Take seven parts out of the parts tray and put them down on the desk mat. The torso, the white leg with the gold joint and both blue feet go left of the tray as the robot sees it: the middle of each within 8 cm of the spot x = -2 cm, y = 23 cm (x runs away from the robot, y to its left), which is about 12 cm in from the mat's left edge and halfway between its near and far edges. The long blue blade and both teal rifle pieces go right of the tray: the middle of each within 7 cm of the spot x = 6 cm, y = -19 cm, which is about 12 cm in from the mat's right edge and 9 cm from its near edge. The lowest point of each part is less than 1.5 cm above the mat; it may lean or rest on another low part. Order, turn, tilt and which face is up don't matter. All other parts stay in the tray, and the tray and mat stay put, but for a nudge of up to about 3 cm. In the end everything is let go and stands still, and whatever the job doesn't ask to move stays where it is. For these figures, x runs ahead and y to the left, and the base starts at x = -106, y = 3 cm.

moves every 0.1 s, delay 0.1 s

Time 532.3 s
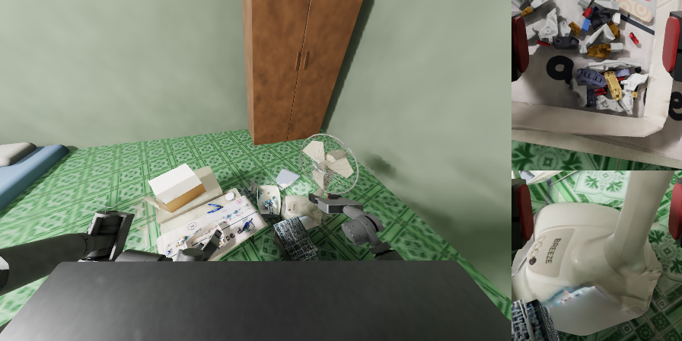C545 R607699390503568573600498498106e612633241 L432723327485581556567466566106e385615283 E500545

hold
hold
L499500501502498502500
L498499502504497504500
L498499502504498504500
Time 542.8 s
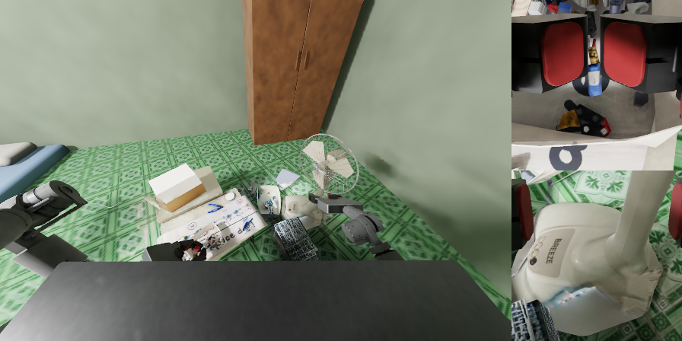C545 R607699390503568573600498498106e612633241 L423727319544577546570503428002e351580291 E500545

L500494500
L500488500
L500486501
L498487500
L496487500
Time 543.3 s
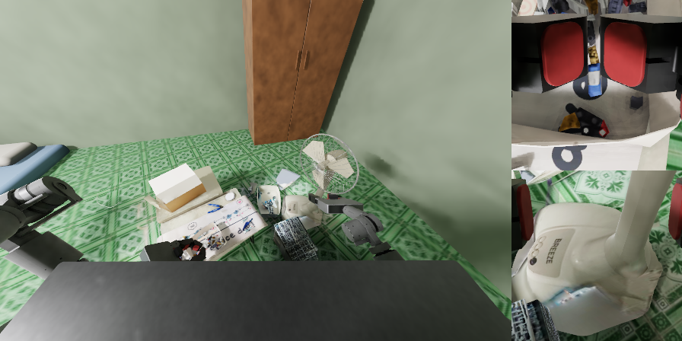C545 R607699390503568573600498498106e612633241 L423722319544577546569503428002e350577291 E500545

L495487500e488487493
L495487500e487487491
L497490500
L493495500
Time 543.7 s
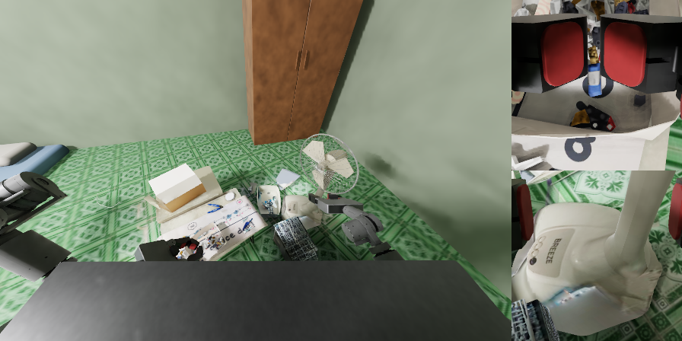C545 R607699390503568573600498498106e612633241 L420717319544577547570504428002e346572289 E500545

L488497499500498500500
L487497498
L486497498501498499500e486498484
L486497497501497499500e485499482
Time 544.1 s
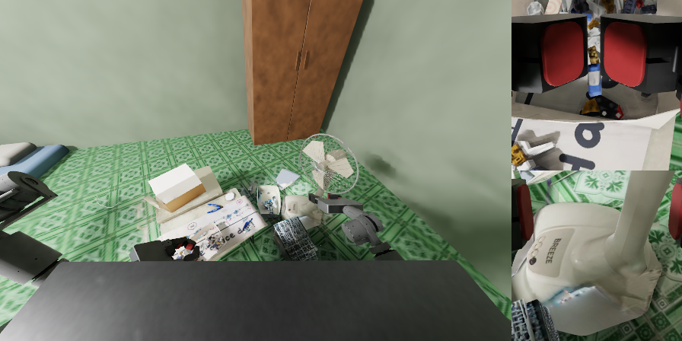C545 R607699390503568573600498498106e612633241 L416715318543577548571504430002e343570287 E500545

L491499498
L491500499
L488500498500499500500
L486500498500498500500
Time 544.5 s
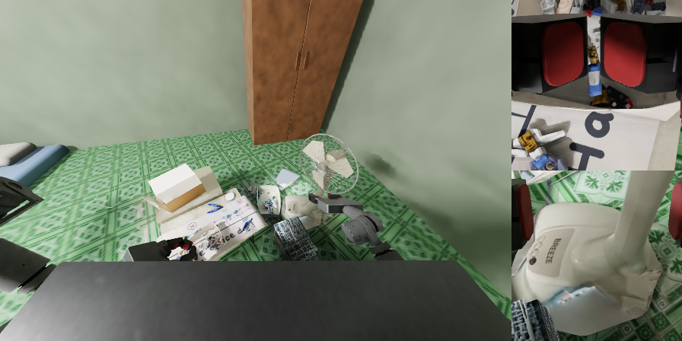C545 R607699390503568573600498498106e612633241 L411714318542576549573504431002e339569282 E500545

L486500498500498499500e489499483
L486500498501498499500e488499482
L490500497
L490500497500499500500
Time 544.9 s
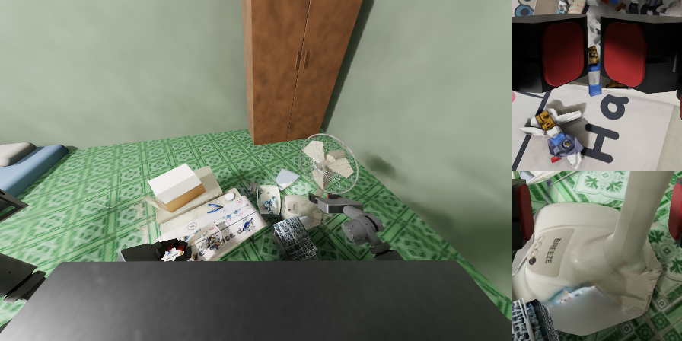C545 R607699390503568573600498498106e612633241 L405714316541576551575504434002e335568276 E500545

L487500498500498500500
L486500499
L486501498500498500500e492498486
L486501498e492499484
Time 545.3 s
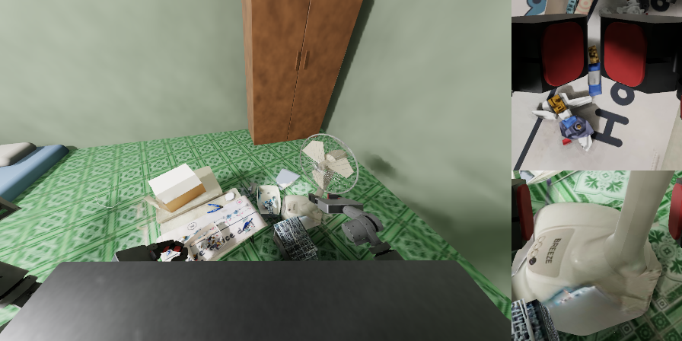C545 R607699390503568573600498498106e612633241 L400714316540576552576504435002e334567274 E500545

L490500497500499500500
L490500498500498499500
L487501498
L487502498
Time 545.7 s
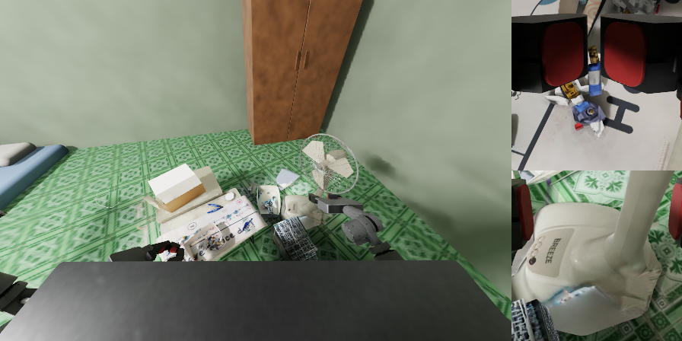C545 R607699390503568573600498498106e612633241 L395715315539575553578503437002e331567269 E500545

L488501498501499500500
L490501498
L494501499
L494501499
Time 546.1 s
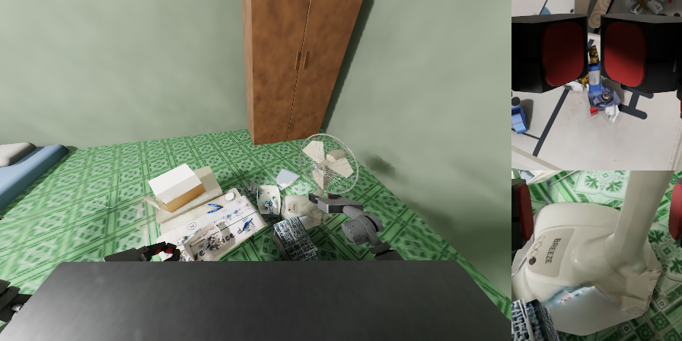C545 R607699390503568573600498498106e612633241 L391715314539575554578504438002e330567268 E500545

L493501499
L492501499e497499493
L493501499e497499493
L493502499
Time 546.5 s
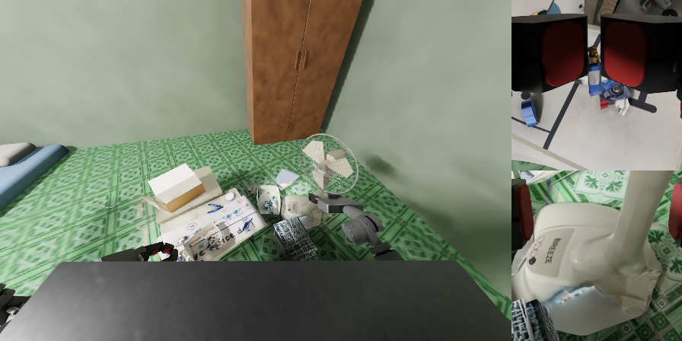C545 R607699390503568573600498498106e612633241 L387715314539575554579504438002e330567266 E500545

L494502499
L495501499
L496501499
L497500499
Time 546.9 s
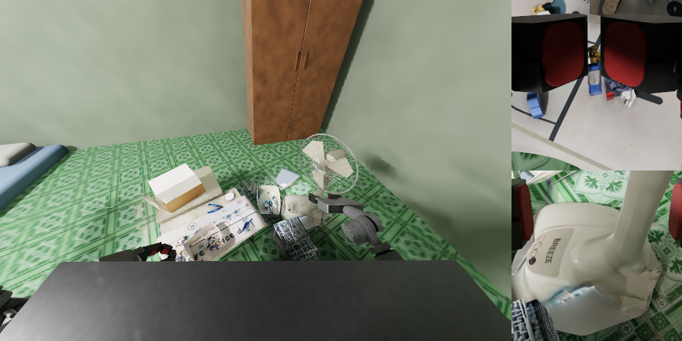C545 R607699390503568573600498498106e612633241 L385716313539575554579504438002e330567265 E500545

L498500499
L497501499
L496501500
L496501500
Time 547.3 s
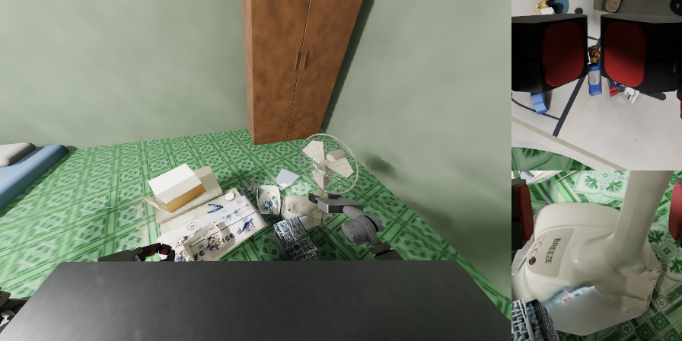C545 R607699390503568573600498498106e612633241 L384716313539575554579504438002e329567265 E500545

L497501499
L497501499
L497501500
L497501500
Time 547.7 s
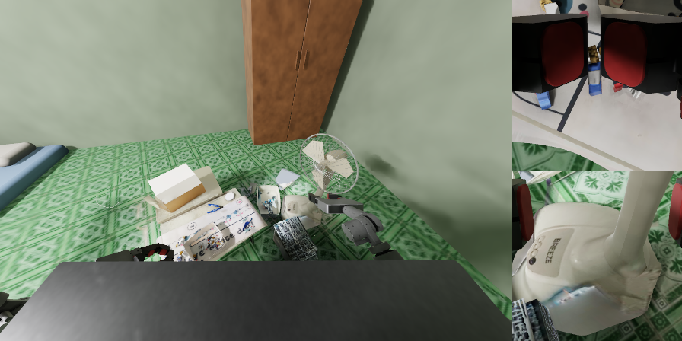C545 R607699390503568573600498498106e612633241 L382717313539575554579504438002e329567265 E500545

L496501499
L496501499
L497500500
hold
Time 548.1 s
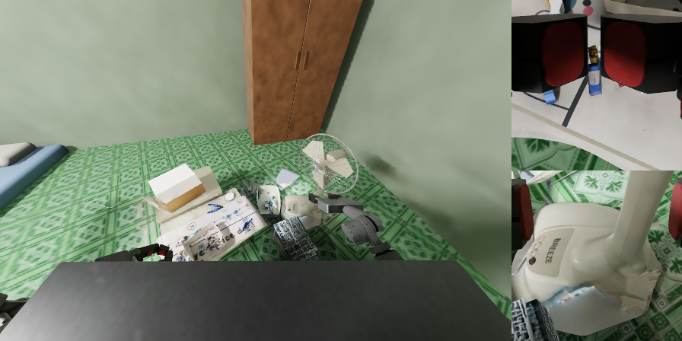C545 R607699390503568573600498498106e612633241 L381717312539575554579504438002e329567265 E500545

hold
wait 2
L499506498
L498511496
L498513495
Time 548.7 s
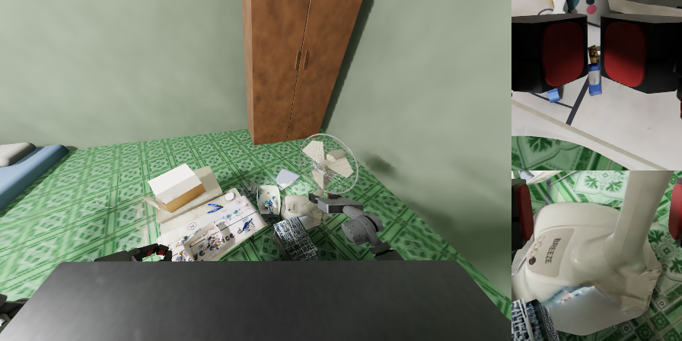C545 R607699390503568573600498498106e612633241 L380718312538575554579504438002e330568265 E500545

L498514495
L498511496
L499510496
L499512496
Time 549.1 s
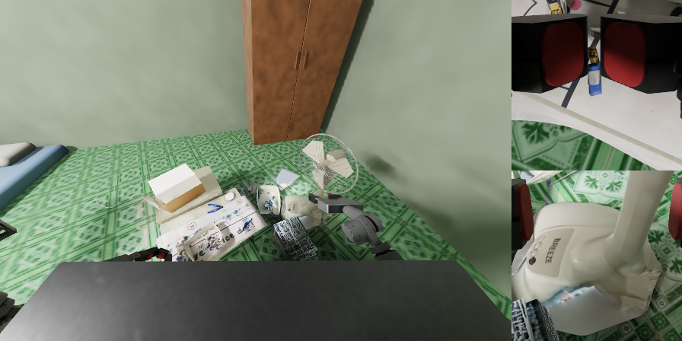C545 R607699390503568573600498498106e612633241 L378724310538575554579504439002e331574266 E500545

L499509497
L500508498
L500511500
L501511500
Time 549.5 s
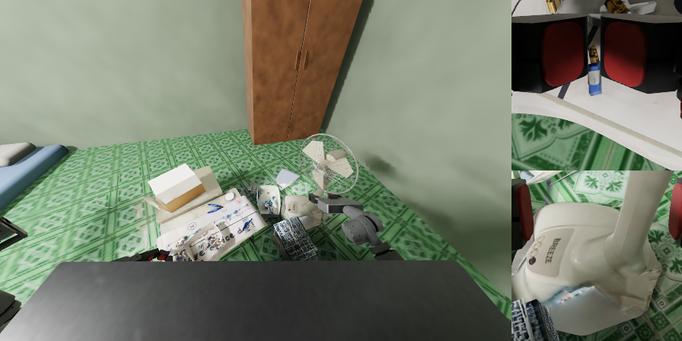C545 R607699390503568573600498498106e612633241 L378728309538575554579504438002e333578267 E500545

L501508500
L500505500
L500504500
L500502500
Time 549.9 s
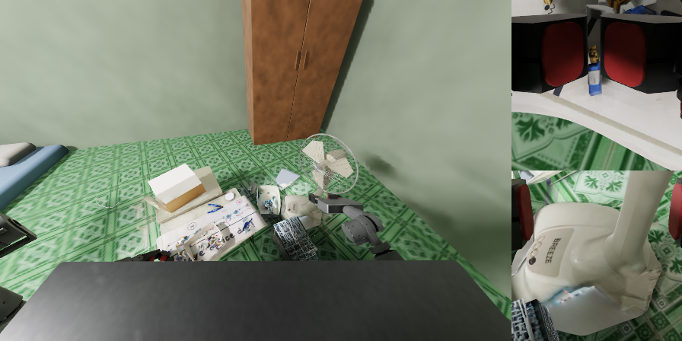C545 R607699390503568573600498498106e612633241 L378731309538575554578504438002e334581267 E500545

hold
L500500500500499500514
L500500500500499500506
L501499500500500500505
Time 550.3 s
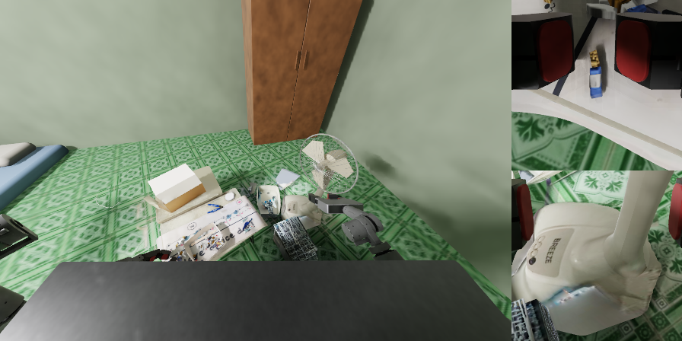C545 R607699390503568573600498498106e612633241 L378731309538575554579504439012e334582267 E500545

L500499500500500500510
L500497499500500500511
L500495500500500500518
L500491500500500500519
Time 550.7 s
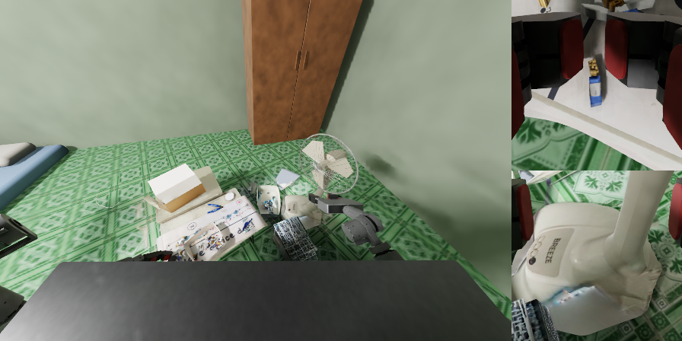C545 R607699390503568573600498498106e612633241 L379730309539575554579503439026e334581267 E500545

L500488500500500500513
L500487501500500500537
L499486500500500500540
L499486500500500500509
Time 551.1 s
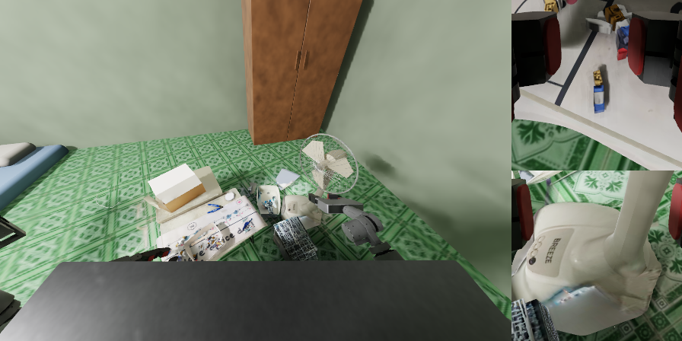C545 R607699390503568573600498498106e612633241 L379725310538575554579503439056e332576266 E500545

L499492501500500501525
L500492501500500501537
L501488500500500500540
L500486500500500500509
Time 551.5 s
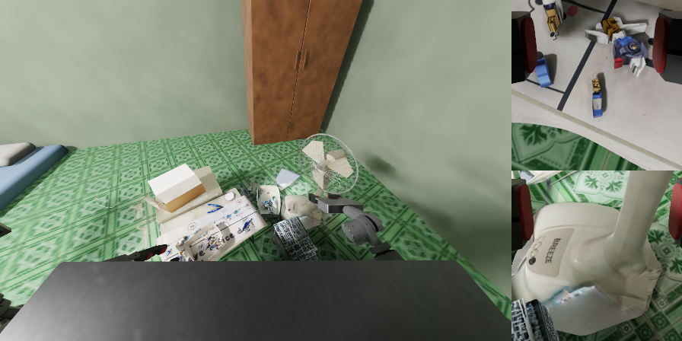C545 R607699390503568573600498498106e612633241 L379720310538575554579504439102e330571265 E500545

L499490500
L499490501
L500487501
L500488501
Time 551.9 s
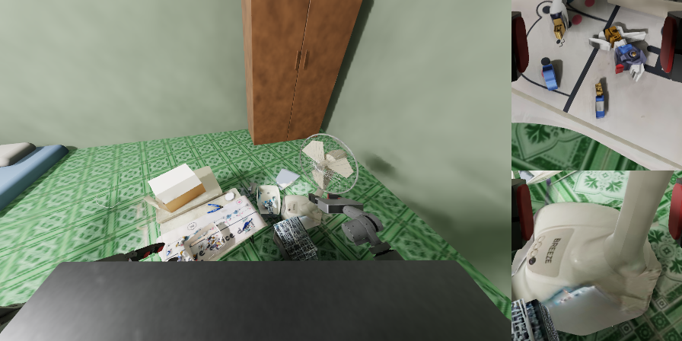C545 R607699390503568573600498498106e612633241 L379716310538575554579504439106e329566263 E500545

L500494500
hold
hold
hold
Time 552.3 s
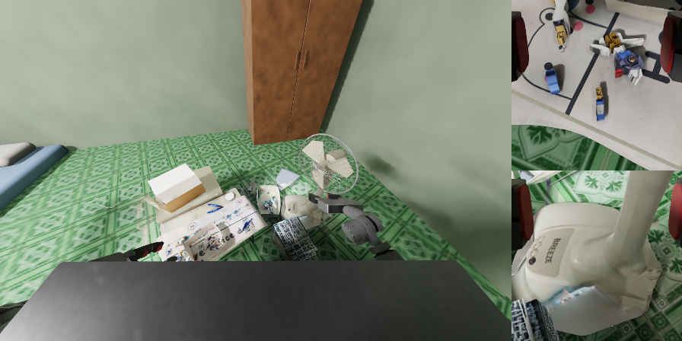C545 R607699390503568573600498498106e612633241 L379713310538575554579504439106e328563262 E500545

hold
L505500504500497500500
L510500507499494500500
L511500507499492501500
L510500507499492501500
L509500507498492500500
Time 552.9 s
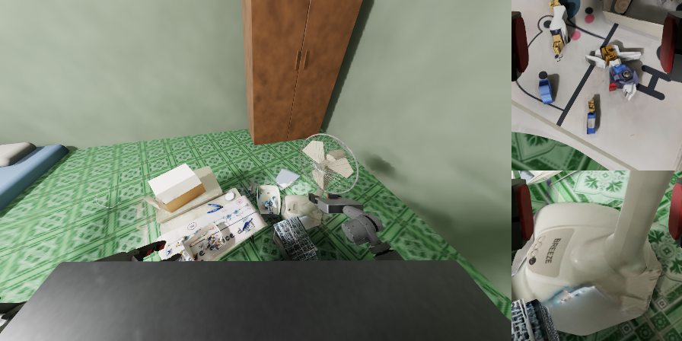C545 R607699390503568573600498498106e612633241 L383713312533576556584504446106e328564262 E500545

L510500507498492500500
L511499508499492501500
L511499507499492501500
L510500507498493500500
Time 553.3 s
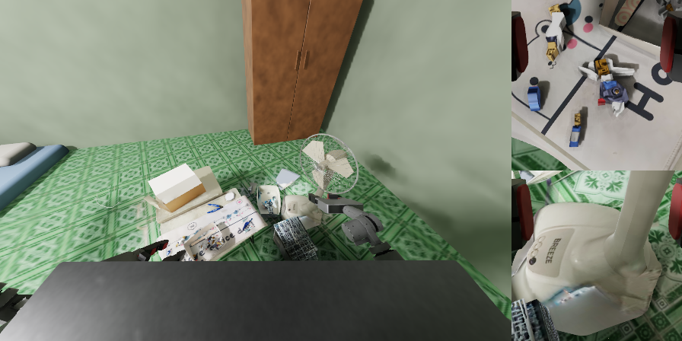C545 R607699390503568573600498498106e612633241 L387713315525577558590504456106e330567265 E500545

L510500507498492500500
L510500508499492501500
L510500507499493501500
L511500506498492500500
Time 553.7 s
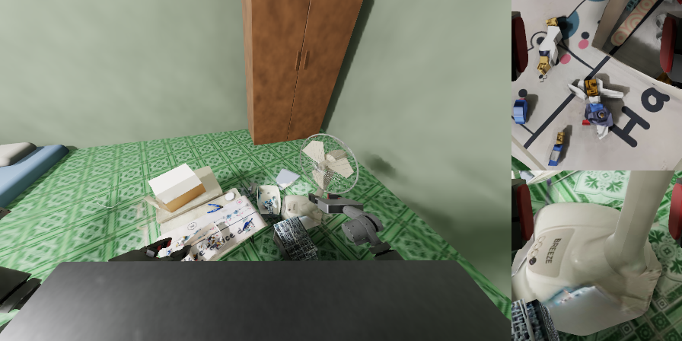C545 R607699390503568573600498498106e612633241 L392712319518578559594504466106e333571271 E500545

L511500507498492500500
L511500507498492501500
L509500506499492501500
L509500507499493500500
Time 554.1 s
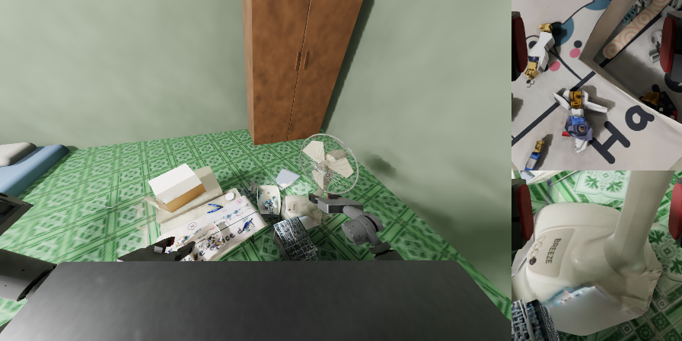C545 R607699390503568573600498498106e612633241 L397712323511580559597504477106e338577277 E500545

L511499508498493500500
L511500507498492500500
L510500506499492500500
L509500508499492501500
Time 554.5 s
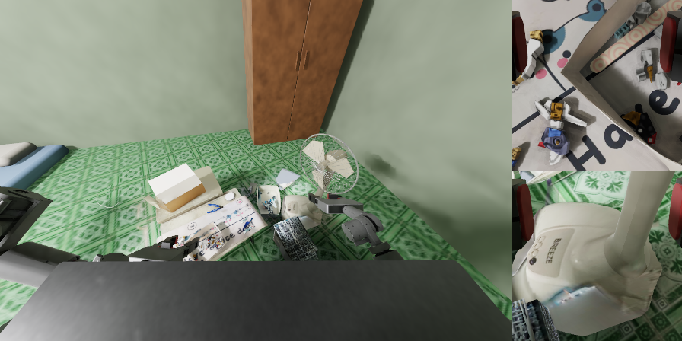C545 R607699390503568573600498498106e612633241 L401711326504581559599504488106e345583282 E500545

L509502508498491501500e524513517
L510503507498490500500e525512518
L507501505499493500500
L508501506499494500500
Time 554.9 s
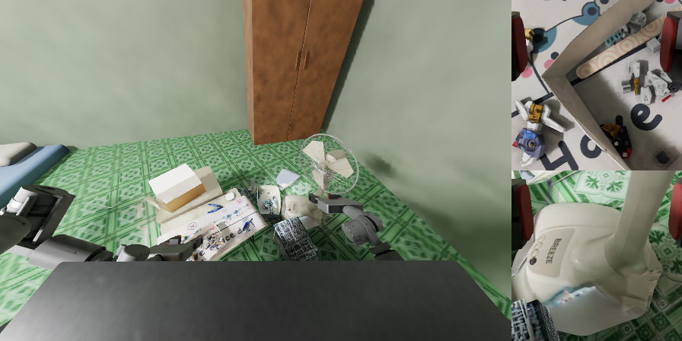C545 R607699390503568573600498498106e612633241 L406712329497582557600504500106e354589288 E500545

L509502508498491500500
L509502508498490500500
L506502505499494500500
L507502505499494499500
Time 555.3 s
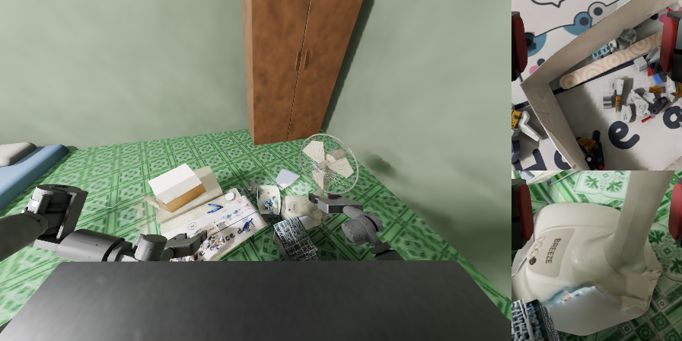C545 R607699390503568573600498498106e612633241 L410712333490583555599504511106e362592291 E500545

L509502507499491499500e522504512
L510502509499490500500e526504513
L508500506499494500500
L507501505499494500500
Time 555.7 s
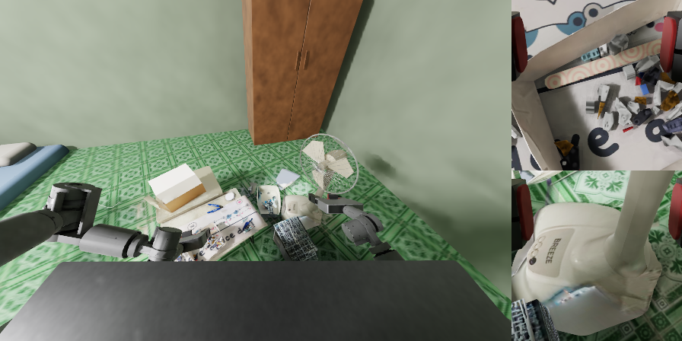C545 R607699390503568573600498498106e612633241 L413713336484584552597504523106e370595295 E500545

L508502508499492500500
L508502507498492499500
L508501506499493499500
L507501505499494500500
